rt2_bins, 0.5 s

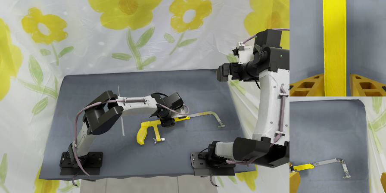R 270 -354 311, 46 0 -89, 1 -100 1, 94. L 198 -122 14, 6 -32 -95, -98 -19 0, 27. Camera -146 -14 872, 50 2 -87, 0 -100 -2

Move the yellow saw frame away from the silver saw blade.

0 128 128 128 128 128 128 0 128 128 128 127 129 128 102
